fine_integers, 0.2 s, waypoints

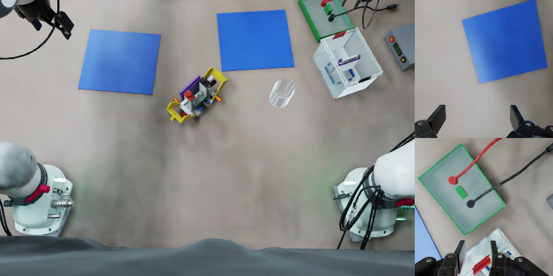R 589 -472 191, -3 -2 -100, -31 -95 3, 37. L 398 434 293, 0 0 -100, -32 -95 0, 88. Camera -172 1 1146, 29 0 -96, 1 -100 1
58927,-47213,19087,30771,-4877,-386,3717,39808,43439,29288,-30990,5098,-39,8763

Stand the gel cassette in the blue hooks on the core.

53710,-47532,19209,30226,-8653,-35,3760,39789,43451,29294,-30990,5141,-29,8820
